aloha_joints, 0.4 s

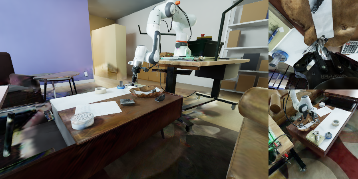R joints 9 69 -7 -105 9 185 26, 585 -18 95, 19 -10 -98, 48 87 0, 30. Camera 1119 895 330, -50 -83 -26, -86 51 0
[0.152, 1.209, -0.116, -1.828, 0.163, 3.234, 0.457, 0.34]

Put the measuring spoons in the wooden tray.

[0.278, 1.264, -0.088, -1.972, 0.067, 3.541, 0.357, 0.00]
